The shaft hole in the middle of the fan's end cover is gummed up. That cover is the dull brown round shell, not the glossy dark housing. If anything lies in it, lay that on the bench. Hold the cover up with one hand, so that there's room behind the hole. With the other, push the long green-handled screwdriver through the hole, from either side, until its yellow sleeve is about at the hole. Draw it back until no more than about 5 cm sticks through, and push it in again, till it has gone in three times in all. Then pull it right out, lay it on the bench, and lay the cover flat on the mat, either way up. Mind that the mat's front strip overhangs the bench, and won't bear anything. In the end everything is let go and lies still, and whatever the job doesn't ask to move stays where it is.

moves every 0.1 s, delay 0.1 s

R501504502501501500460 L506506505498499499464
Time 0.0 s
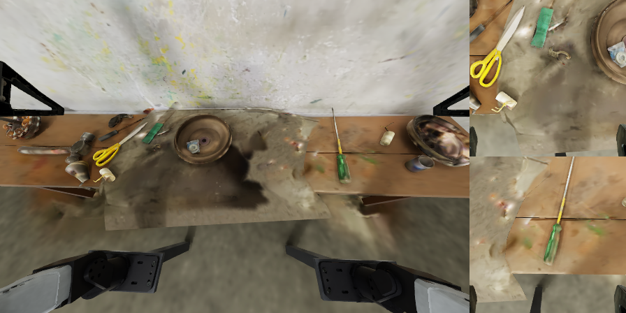C563 R589539289500589546600500499098 L411541295500590544600500498098

R501508504503501499460 L512513510496498498464
R503517508505502498477 L520522516494496497482
R504518511509503497500 L523528520493493497500
R504515513512504497500 L522527520494492498500
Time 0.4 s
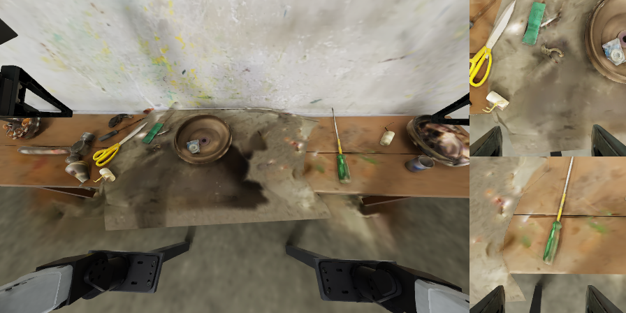C563 R590545290501590544600500498057 L416545297502592539600499498063

R504515516515504496500 L521526521495490499500
R504516519516504496500 L522526521495490500500
R505519520517505496500 L524527522495489500500
R505509519515504497500 L516520517497491500500
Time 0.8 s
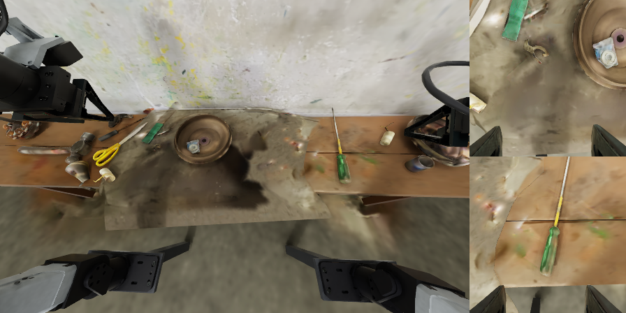C563 R590555291504586550600498495056 L426554302502595532600497502063

R505508520516504497500 L516521516497490501500
R504509520517504497500 L519522515497491501500
R504518517517505497500 L524528517496491502500
R503509515515504497500 L519523514496493502500
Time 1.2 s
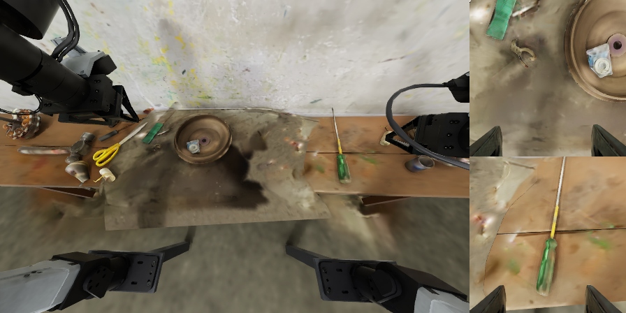C563 R591564294508582557600496491056 L433561307500596527600498508063

R504506517516504497500 L518523513497492502500
R504506518518505497500 L519523514497491503500
R504515515518505498500 L524527516497491504500
R503508514515504498500 L519522513498493503500
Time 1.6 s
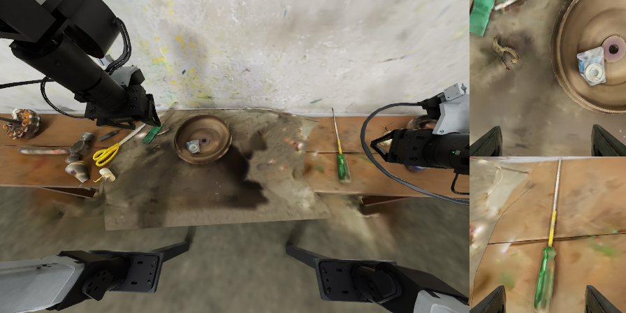C563 R592573295512576564599495488056 L441570310497598521599501513063

R504504515516504498500 L519519514500492503500
R504503516518504498500 L521517515501492504500
R503511513519505498500 L525523517500491505500
R502504511515504499500 L520519513500494504500
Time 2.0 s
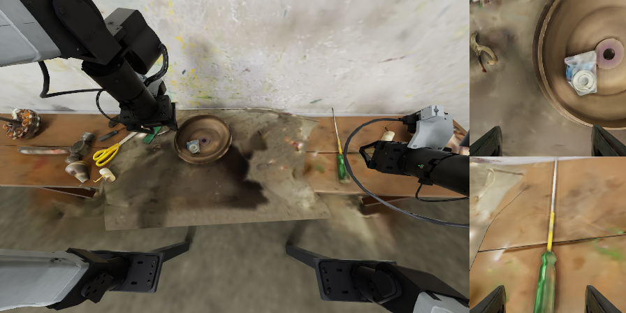C563 R593582296515571569599495484056 L448578313492598517598505517063

R502502513517504499500 L517520511501493504500
R504502514520505498500 L516519511502493504500
R503506510518504498500 L514519511501493505500
R502507509517504499500 L511519509501495504500
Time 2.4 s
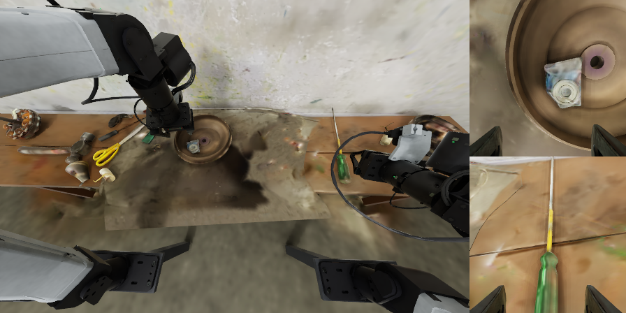C563 R593590296518565574598496480056 L455586316488598515597508521063

R503500513518504499500 L506514507501496503500
R502501512517503499500 L502509506502497502500
R502499510514503499500 L499507503501497503500
R502494511514502499500 L497506501500498503500
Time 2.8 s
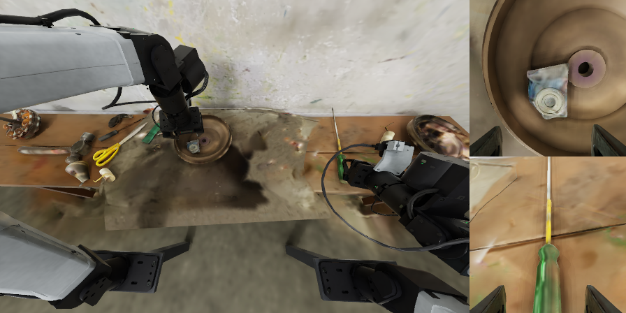C563 R593598295520559578597498477056 L459590318487598516597509523063

R502491511513502499500 L496505500499498503500
R501493509511501499500 L495505499499498503500
R501493507509501500500 L496505499499498503500
R501491507508501500500 L496505499499499503500
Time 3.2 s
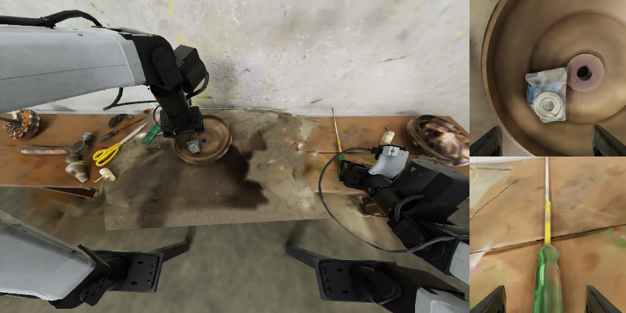C563 R593600296521555581597498476056 L459590318487598517597509524063

R500493506507501500500 L496505498499499503500
R500497505506501500500 L497503498
R500499503505501500500 L498502498
R500496504505501500500 L499501498
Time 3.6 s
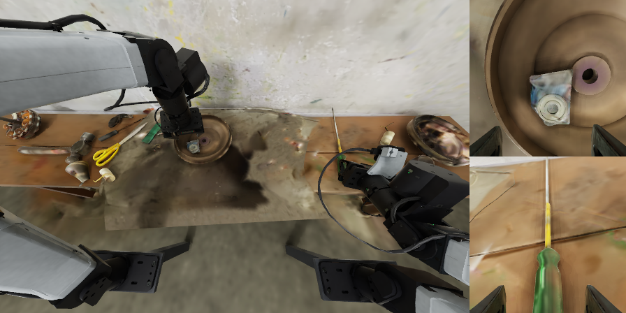C563 R594601296521553582597499475056 L458591318485597517596511525063

R500491505506501500500
R500490505506501500500
R500492504505500500500
R499493503504500500500
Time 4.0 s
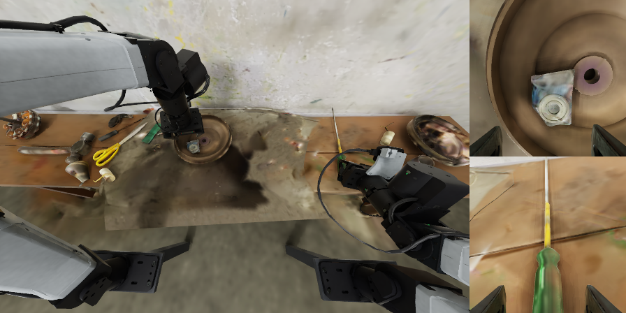C563 R594601297522552583597499475056 L458591318484597517596511525063

R499495503503500500500
R499497502
R500498501
hold
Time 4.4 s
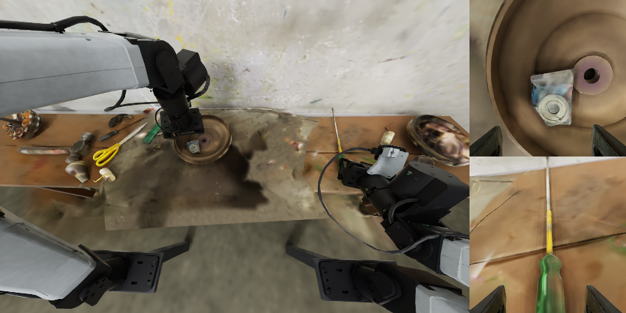C563 R593600298522549584597500475056 L458591318484597516596511525063

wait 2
L500504501
L499509502
L499519503
L499525505
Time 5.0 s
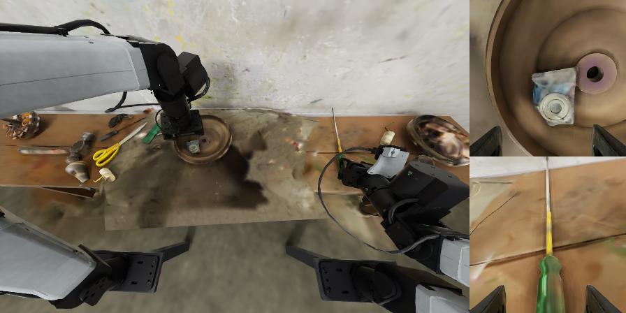C563 R594600298522549585597500475056 L458593317484597515596512525063

L501521506
L502518508
L502515510503501498500
L501516509502501498500
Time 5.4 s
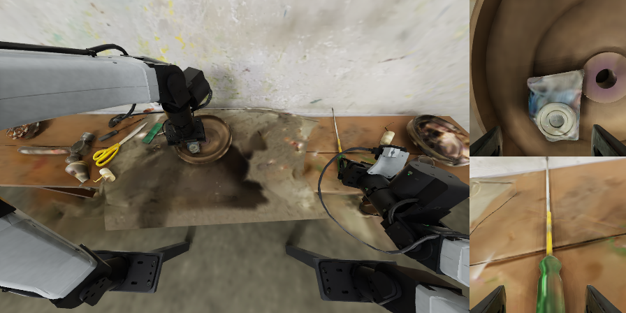C563 R594600298522549585597500475056 L457600317483598514596513525063

L500513507
L500511507
L500509507
L500509506
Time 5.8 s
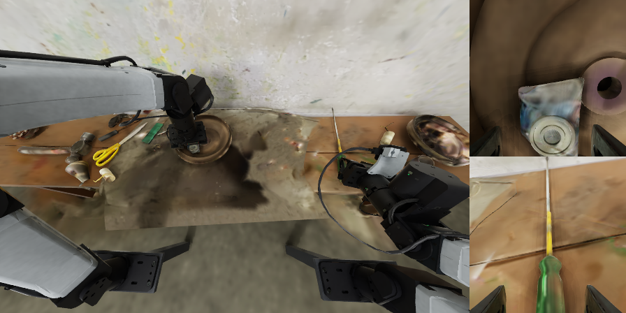C563 R594600298522549585597500475056 L458604317483597515596513525063

L499510505
L499507505
L499507505
L499507505
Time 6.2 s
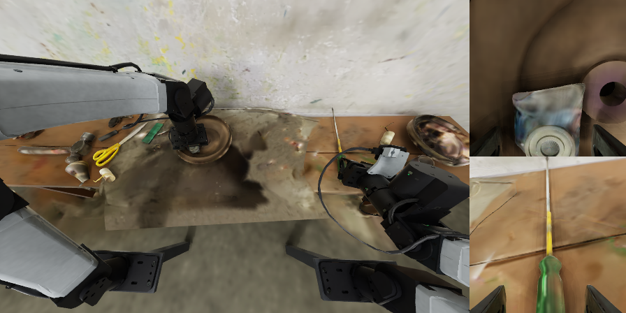C563 R594600298522549585597500475056 L458607317483597515596513525063

L499506504
L499505504
L499503505
L499503504
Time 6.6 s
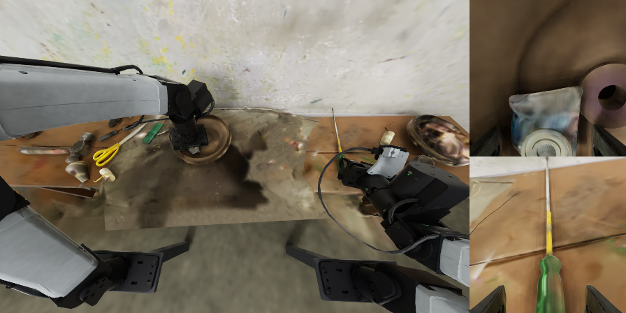C563 R594600298522549584597500475056 L458607318484597515596512525063

L499503504
L499503504
L499503503
L499503502
L500502501
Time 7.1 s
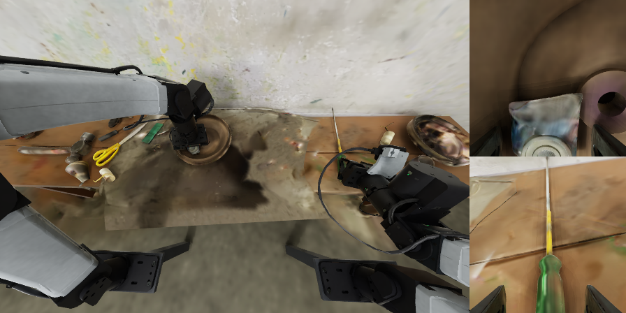C563 R593600298522549584597500475056 L458608318484597516596512524063

hold
hold
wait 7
L500502500500500500460
L500502500500500500460
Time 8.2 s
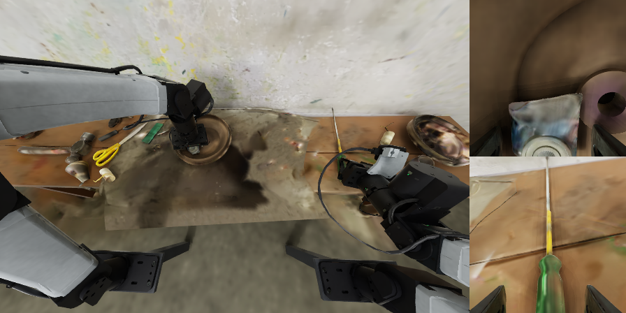C563 R593600298522549584597500475056 L458608319485597516596511524054

L499501499500500500460
L498500498499500500460
L498500498499499500460
L498500498
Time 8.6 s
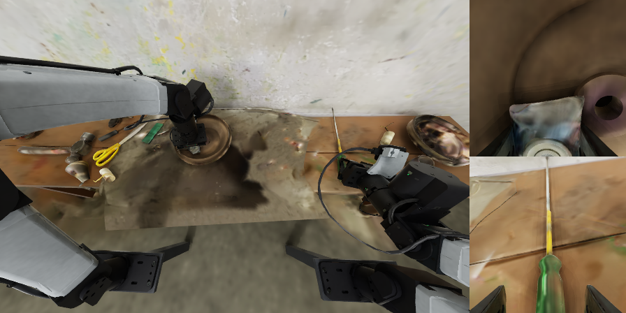C563 R593600298522549584597500475056 L458608319485597517596511524045

L498500498
L498500498
L498500498
L499496498
L499491497
L500480497
L501470498
L502458498
L503449498
L497444498
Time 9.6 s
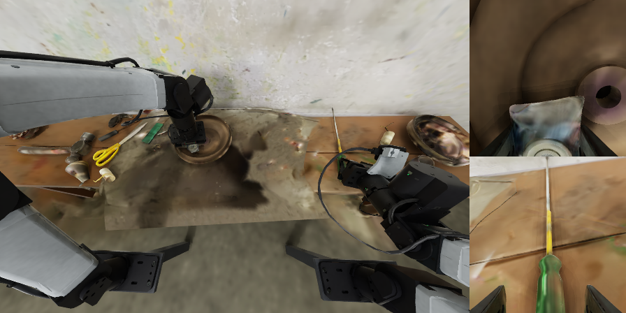C563 R593600298522549584597500475056 L458604319484598514596513524045

L490441498503498498490
L478444498503497498490
L467449499503496498490
L466457499502497498490
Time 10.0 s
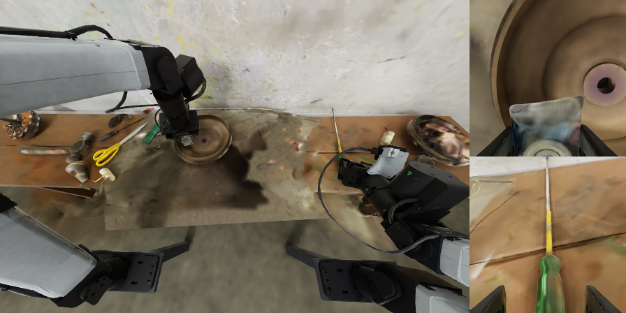C563 R593600298522549584597500475056 L453593319484598513596513527045

L466461499502498497490
L467463500503498496490
L464462501504498496490
L475465501504499497490
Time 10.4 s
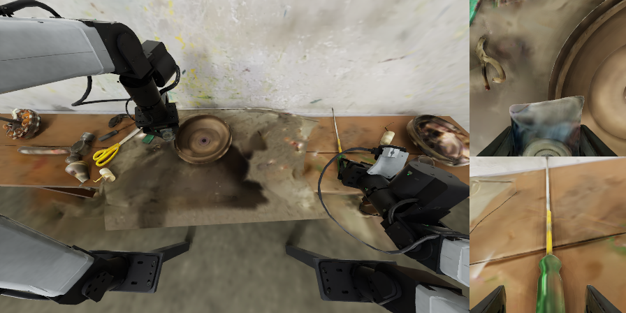C563 R593600298522549584597500475056 L440588319484598509594513532045

L476467501505500497490
L474468500505500497490
L466468500505499497490
L472469500505499497490
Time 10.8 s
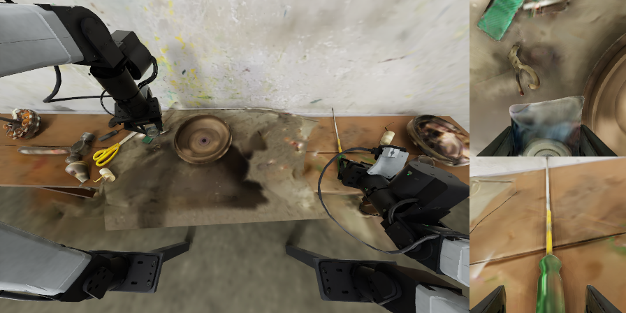C563 R593600298522549584597500475056 L429585319485599507593512535045

L473470501506500497490
L473470501506500497490
L467470501506499497490
L473471501507499498490
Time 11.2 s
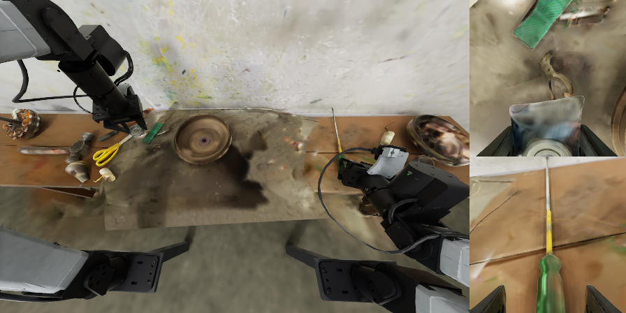C563 R593600298522549584597500475056 L418583319487599505591510539045

L473473500507500499490
L472474500507501498490
L466474500507500498490
L472474501507499499490
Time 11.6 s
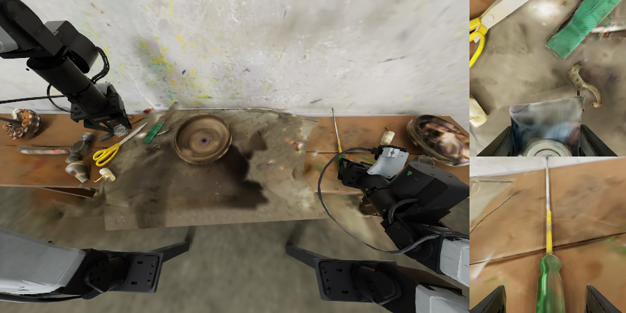C563 R593600298522549584597500475056 L406582318488599505590509543045

L473476501507500499490
L472479501507500499490
L466481500506500499490
L471482501506499500490
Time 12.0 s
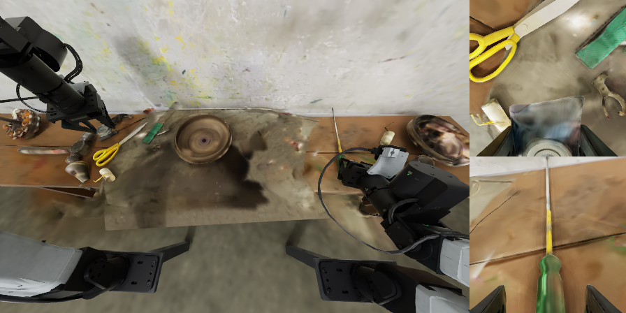C563 R593600298522549584597500475056 L395580317490599506589507546045

L472485502506500500490
L471490502505500500490
L465493502505500500490
L470491504505499500490
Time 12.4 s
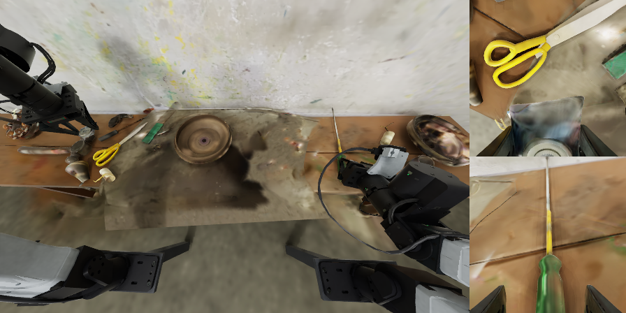C563 R593600298522549584597500475056 L384579314490599506587505549045

L470492504506500500490
L469492505506500501490
L463494504506500501490
L470492505506499501490
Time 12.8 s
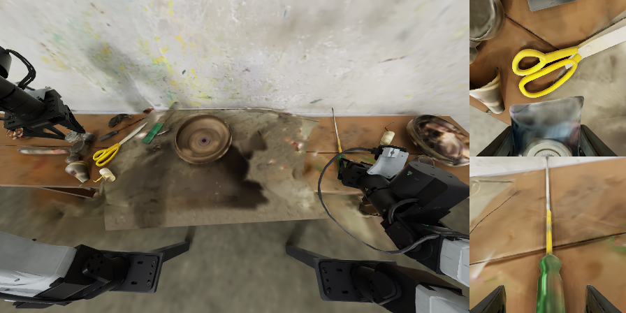C563 R593600298522549584597500475056 L372581312491599506585505553045

L470494505506500501490
L470494504507500501490
L463496504507500501490
L469495504507499502490
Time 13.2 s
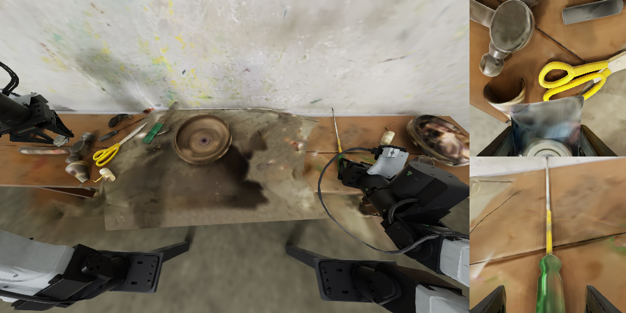C563 R593600298522549584597500475056 L362584310492599506583504555045

L469496504507500502490
L469497504507500502490
L463499504507500502490
L468497504506499503490
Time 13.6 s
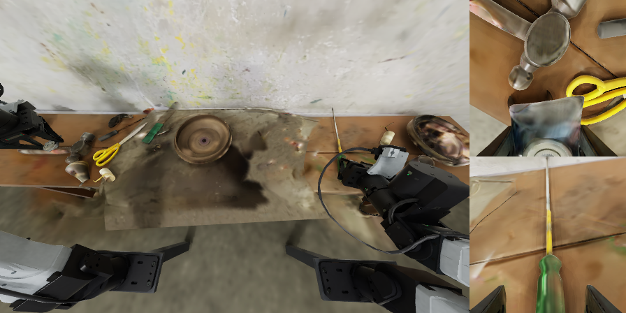C563 R593600298522549584597500475056 L351588307492599507581502558045

L468498503506499503490
L468498504507500503490
L462500503507499503490
L468498503507499503490
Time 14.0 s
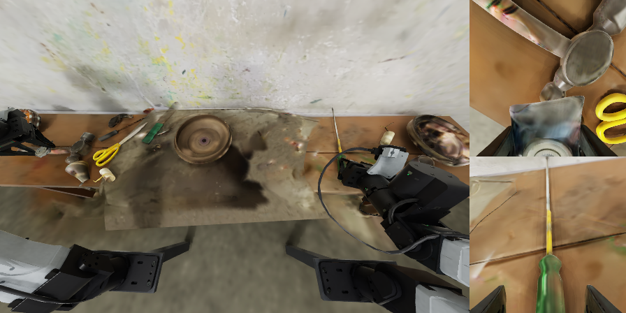C563 R593600298522549584597500475056 L341592305492599508579502561045

L469500502506499503490
L469501503507500503490
L464504503507500504490
L463511501507499504490
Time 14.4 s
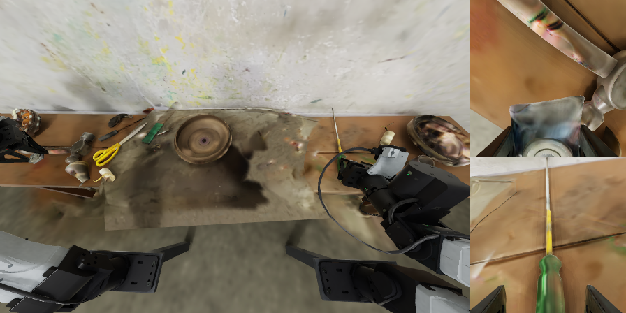C563 R593600298522549584597500475056 L331597302492599509577501564045

L467513501506499504490
L476508506506500504490
L483506510506501504490
L488504513507502505490
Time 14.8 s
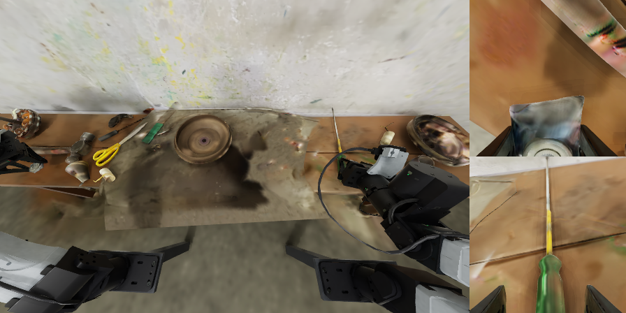C563 R593600298522549584597500475056 L322606298492599509575500566045

L491504513506502505490
L494504510505501503490
L494501510505501503490
L494501510505501503490
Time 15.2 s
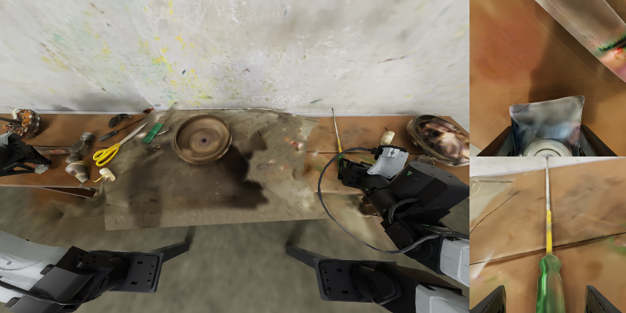C563 R593600298522549584597500475056 L321610298490599510576501565045

L496502509504501502490
L497503508504501502490
L497501508504501502490
L498500508504501502490
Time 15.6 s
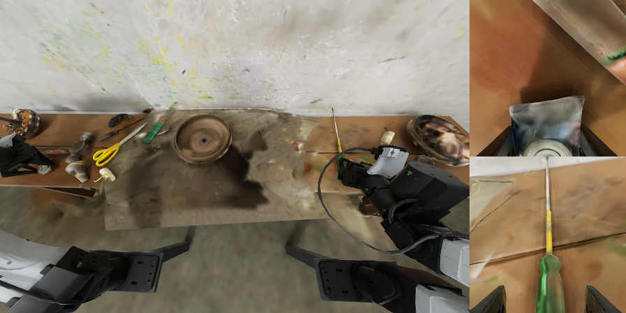C563 R593600298522549584597500475056 L320613299490599511576501565045

L497499509504501502490
L497498508504501502490
L498498508504501501490
L499498507503500501490
